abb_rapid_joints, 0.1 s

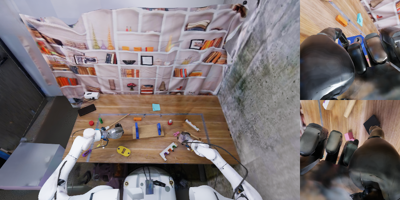R joints -76 -67 5 -123 -72 24 25, 457 -289 78, 17 -20 -97, -75 -66 0, 39, tips 41 -142 240, 43 -191 239, 36 -146 143, 59 -145 137, 72 -151 119. L joints 58 70 0 -115 121 -34 42, 519 256 186, 83 4 -55, 4 -100 0, 0, tips -34 172 214, -38 179 217, -21 159 126, 2 160 127, 18 171 111. Camera -65 37 1289, 62 -3 -78, -2 -100 2
T_ROB_R: MoveAbsJ [-76.3,-67.0,4.9,-123.2,-71.9,24.3,25.4], vmax, fine, tool0;
T_ROB_R: g_MoveTo 39.1;
T_ROB_R: Set_thumb [41.0,-142.1,240.1];
T_ROB_R: Set_index [43.0,-190.6,238.7];
T_ROB_R: Set_middle [36.0,-145.8,142.8];
T_ROB_R: Set_ring [59.4,-145.4,137.5];
T_ROB_R: Set_little [71.8,-151.1,118.6];
T_ROB_L: MoveAbsJ [58.3,69.7,0.2,-115.3,120.7,-34.1,41.7], vmax, fine, tool0;
T_ROB_L: g_MoveTo 0.0;
T_ROB_L: Set_thumb [-34.1,171.7,213.9];
T_ROB_L: Set_index [-38.0,178.8,216.5];
T_ROB_L: Set_middle [-20.8,159.5,126.4];
T_ROB_L: Set_ring [1.8,160.0,126.6];
T_ROB_L: Set_little [18.1,171.4,111.1];

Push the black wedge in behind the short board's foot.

T_ROB_R: MoveAbsJ [-79.9,-65.4,2.2,-128.0,-82.8,19.1,26.9], vmax, fine, tool0;
T_ROB_R: g_MoveTo 41.5;
T_ROB_R: Set_thumb [41.1,-142.5,239.9];
T_ROB_R: Set_index [43.1,-190.1,238.5];
T_ROB_R: Set_middle [35.9,-145.9,142.7];
T_ROB_L: Set_thumb [-34.1,171.5,214.1];
T_ROB_L: Set_index [-38.0,178.6,216.4];
